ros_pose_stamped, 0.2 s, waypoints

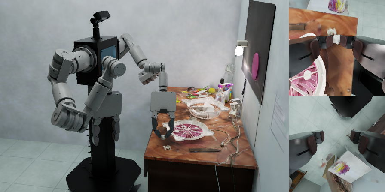R 270 -443 94, -9 3 -100, 68 73 -4, 101. L 529 -212 41, 18 -54 -82, -95 -31 0, 21. Camera 947 -1678 862, -32 88 -34, 94 34 0
right_pose: {position: {x: 0.2703, y: -0.4434, z: 0.0937}, orientation: {x: -0.369, y: -0.928, z: 0.004, w: 0.049}}
right_gripper: {position: 0.1010}
left_pose: {position: {x: 0.5293, y: -0.2121, z: 0.0414}, orientation: {x: 0.774, y: -0.559, z: 0.241, w: 0.174}}
left_gripper: {position: 0.0213}

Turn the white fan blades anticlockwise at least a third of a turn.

right_pose: {position: {x: 0.2703, y: -0.4433, z: 0.0937}, orientation: {x: -0.369, y: -0.928, z: 0.004, w: 0.049}}
left_pose: {position: {x: 0.5303, y: -0.2141, z: 0.0363}, orientation: {x: 0.771, y: -0.564, z: 0.240, w: 0.174}}
left_gripper: {position: 0.0209}
